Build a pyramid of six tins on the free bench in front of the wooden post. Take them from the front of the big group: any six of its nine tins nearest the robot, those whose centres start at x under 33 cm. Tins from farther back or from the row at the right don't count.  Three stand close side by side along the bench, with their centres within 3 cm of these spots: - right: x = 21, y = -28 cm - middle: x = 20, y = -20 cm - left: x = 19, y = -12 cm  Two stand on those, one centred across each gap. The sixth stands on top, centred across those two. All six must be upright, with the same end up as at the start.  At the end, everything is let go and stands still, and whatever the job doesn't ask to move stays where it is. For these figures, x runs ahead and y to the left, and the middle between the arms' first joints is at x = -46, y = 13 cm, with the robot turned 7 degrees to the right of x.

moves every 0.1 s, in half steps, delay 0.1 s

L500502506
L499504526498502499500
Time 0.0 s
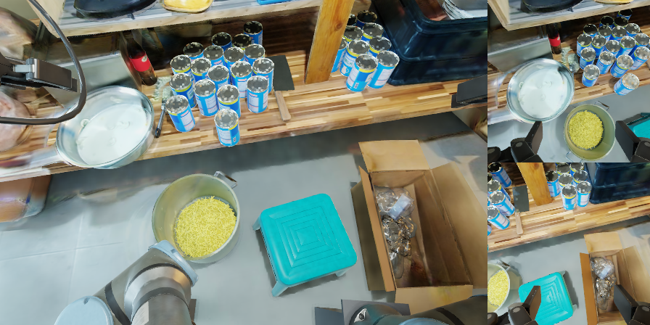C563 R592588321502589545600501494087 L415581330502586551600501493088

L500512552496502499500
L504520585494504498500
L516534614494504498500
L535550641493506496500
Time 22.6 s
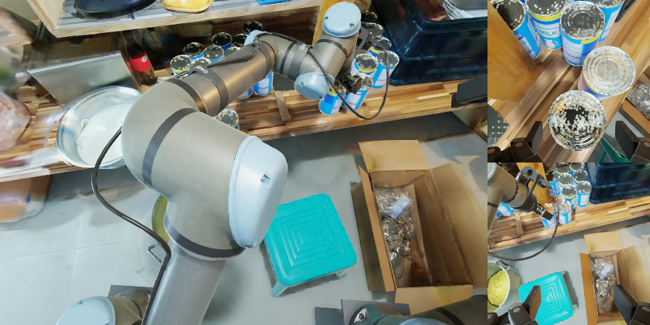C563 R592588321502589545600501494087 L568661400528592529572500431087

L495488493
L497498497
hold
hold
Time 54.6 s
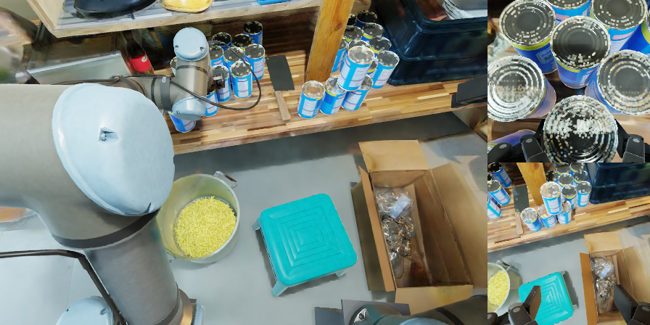C563 R592588321502589545600501494087 L460670404492591540598499521075

L502492491
L503482487
L503472481
L504466483
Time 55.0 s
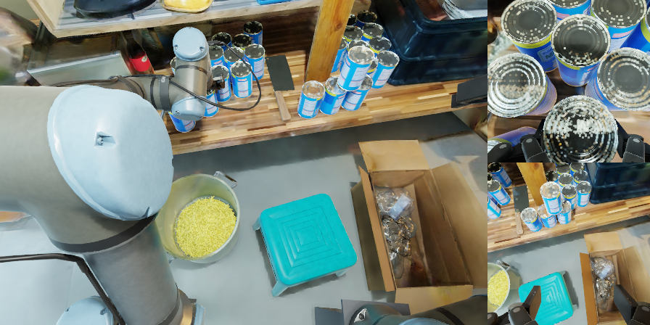C563 R592588321502589545600501494087 L460668402492591540598499521075

L506466481
L507466482
L505470485
L503470484
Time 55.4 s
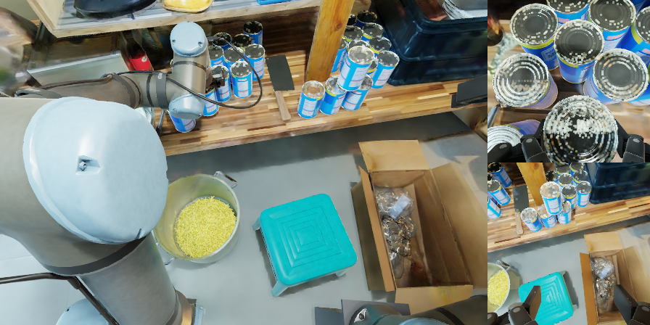C563 R592588321502589545600501494087 L460663399492591540598499521075

L503470484
L504468483
L504468483
L503468481
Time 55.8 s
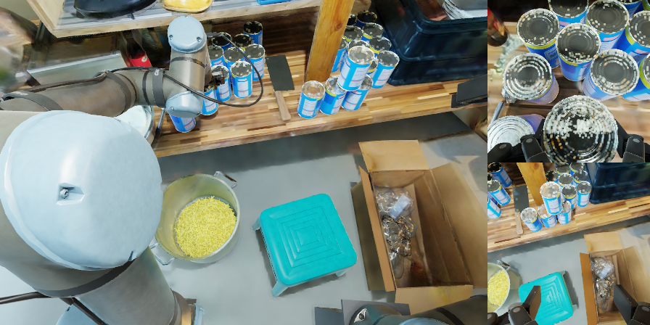C563 R592588321502589545600501494087 L461658396492591540598499521075

L503466481
L504470483
L503480490
L502492494
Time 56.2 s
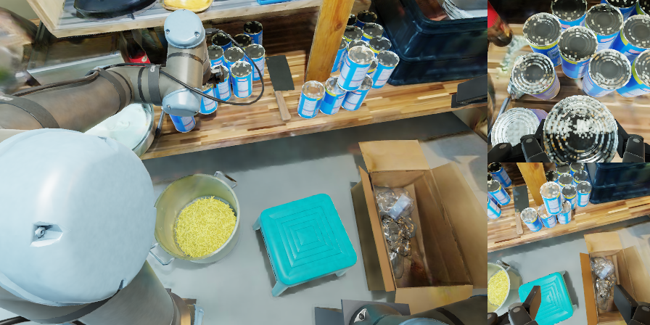C563 R592588321502589545600501494087 L461653394492591540598499521075

L501496498
hold
L500496500
L500496500
L500496500
L502496501
L502496501
L500496500
L500496500
L500496500
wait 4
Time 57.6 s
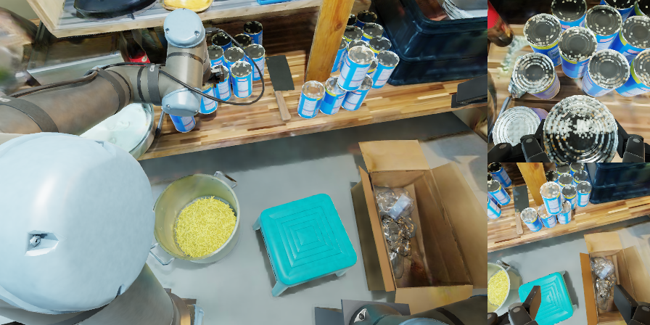C563 R592588321502589545600501494087 L461653394492591540598499521075

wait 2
L520496507500504500490
L576484525499520502490
L654468545499540502490
L731454553497560500490
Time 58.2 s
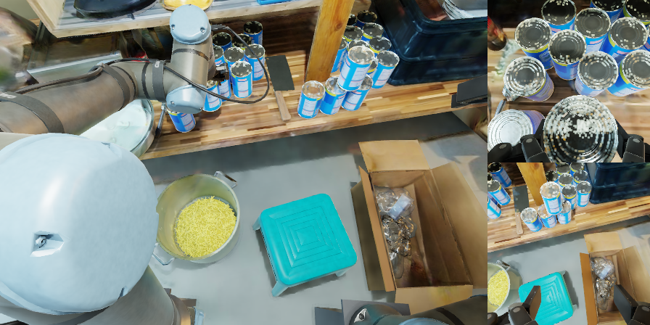C563 R592588321502589545600501494087 L473650397495591541599500511075

L784446540498572499490
L815442514498578499490
L707466498500550500490
L700468479499548502490
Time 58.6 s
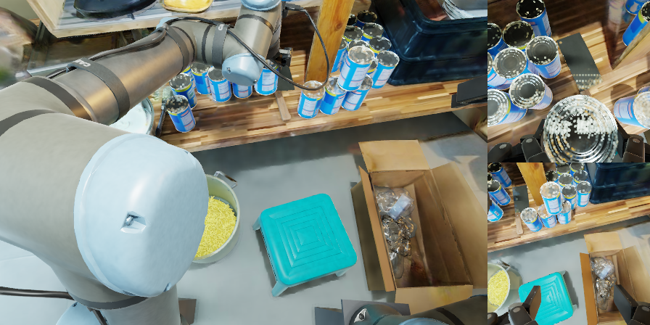C563 R592588321502589545600501494087 L524639402514591539595499468075

L696470462499548502490
L738458446500558500490
L652480454500536500490
L569494478500516500490
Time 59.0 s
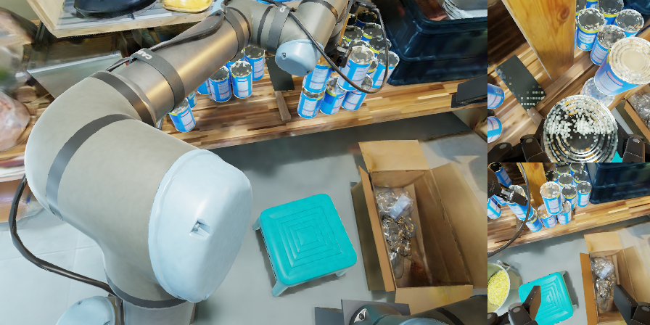C563 R592588321502589545600501494087 L556634394523591534582500443075

L517502496
hold
L499504502
L500504500
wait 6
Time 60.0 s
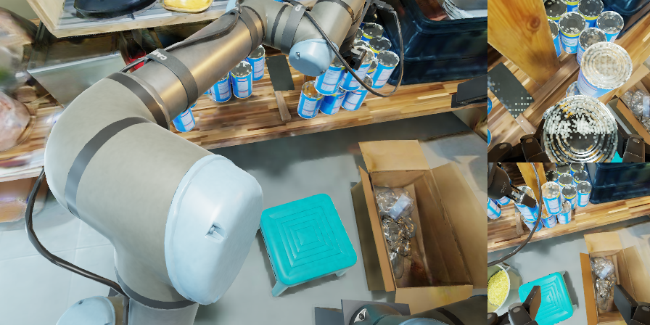C563 R592588321502589545600501494087 L558634394524591533581500442075

L501510508
L504518517
L506524524
L506520524
L506522524
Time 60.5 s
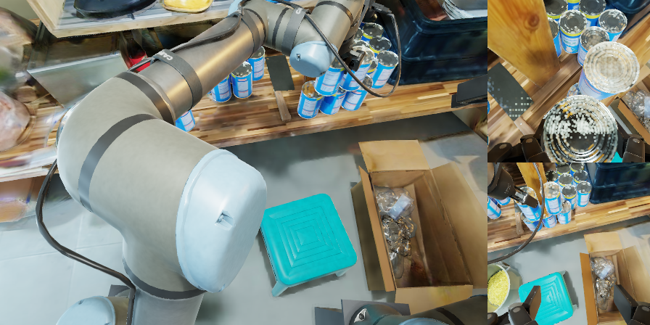C563 R592588321502589545600501494087 L559638397524592533581500442075

L506522524
L505522525
L504514517
L502508510
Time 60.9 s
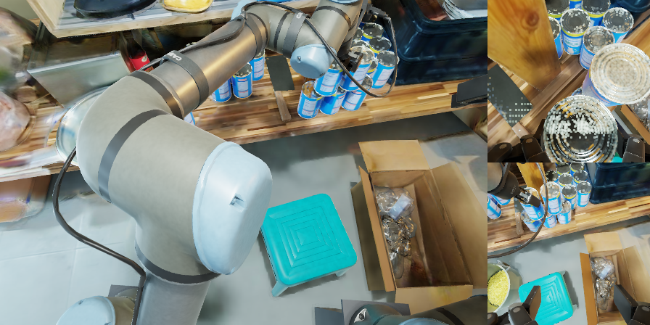C563 R592588321502589545600501494087 L560642400524592533581500442075

L500506503
L500506503500500500514
L499506502500500500513
L500506500499500502513
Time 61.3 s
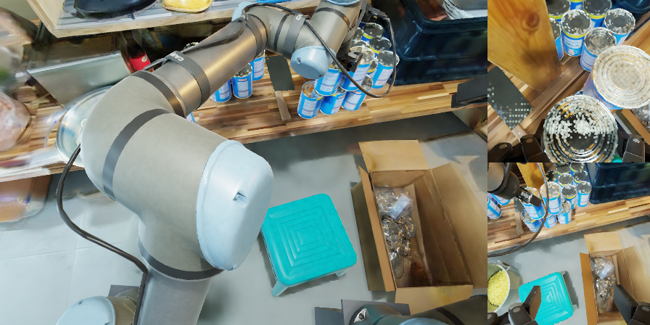C563 R592588321502589545600501494087 L560643401524591533581500442081

L500502500500500500506
hold
hold
L495488496
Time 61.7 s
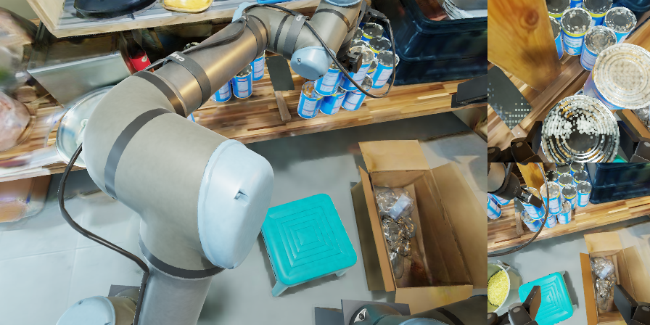C563 R592588321502589545600501494087 L560643401524591533581500442087

L494476492
L491468489
L491466489
L491474492
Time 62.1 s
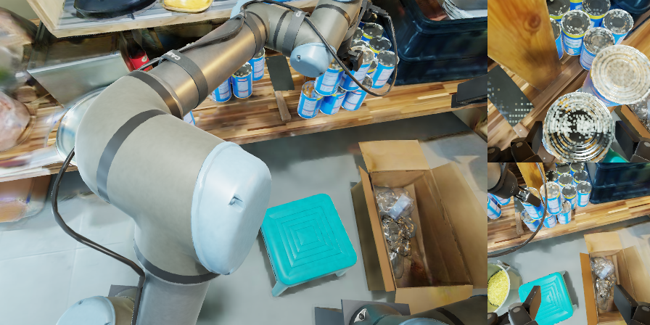C563 R592588321502589545600501494087 L559639399524591533581500442087

L492472491
L492472491
L491466489
L491466489
